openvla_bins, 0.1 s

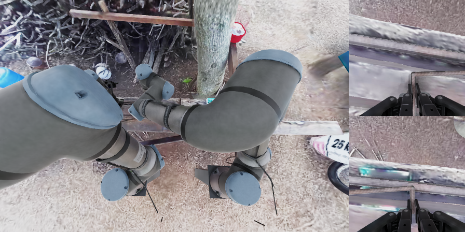R -133 -87 836, 2 38 93, 100 -10 1, 9. L -378 -55 824, 2 38 92, 99 -15 4, 8. Camera 754, -2 -38 -93

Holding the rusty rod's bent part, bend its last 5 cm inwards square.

128 128 128 128 128 128 77 128 128 128 128 128 128 0
